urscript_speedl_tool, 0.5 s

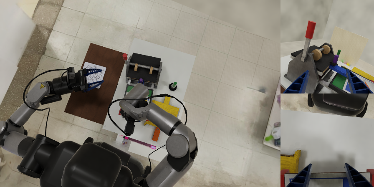R -43 1166 78, -5 97 -25, -98 0 20, 51. L -198 1059 277, 97 -5 22, 20 -32 -93, 58. Camera 1245, 0 98 18, 100 0 0

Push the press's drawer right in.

speedl(in_tool([-0.040, -0.001, -0.009, 0.01, 0.03, 0.01]), a=5) # right
rq_move(129) # right
speedl(in_tool([0.049, -0.042, 0.077, 0.04, 0.10, 0.39]), a=5) # left
rq_move(106) # left
